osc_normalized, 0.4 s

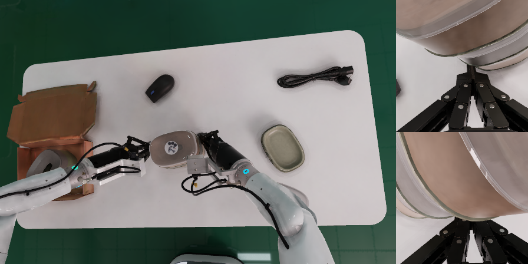R 563 -71 23, 47 53 -70, 83 -1 55, 0. L 534 71 25, 36 -56 -74, -90 -1 -43, 0. Camera 456 -200 894, 13 16 -98, 2 -99 -16

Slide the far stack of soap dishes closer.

[-0.225, -0.151, 0.001, 0.041, 0.118, 0.024, 1.00, -0.197, -0.138, -0.004, -0.016, 0.126, -0.009, 1.00]
